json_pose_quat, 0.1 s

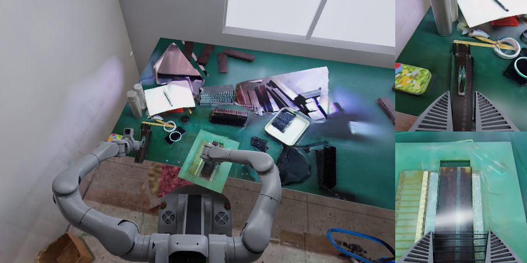R 588 -120 24, 32 -12 -94, -36 -93 0, 86. L 653 366 137, 58 -1 -82, -1 -100 0, 40. Camera -114 -37 1420, 56 1 -83, 2 -100 0
{"right": {"position": [0.588, -0.120, 0.024], "rotation": [0.033, 0.968, -0.181, 0.169], "gripper": 0.086}, "left": {"position": [0.653, 0.366, 0.137], "rotation": [0.003, 0.953, -0.005, 0.302], "gripper": 0.040}}

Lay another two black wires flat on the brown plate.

{"right": {"position": [0.590, -0.118, 0.024], "rotation": [0.031, 0.968, -0.181, 0.172], "gripper": 0.076}, "left": {"position": [0.653, 0.367, 0.137], "gripper": 0.042}}
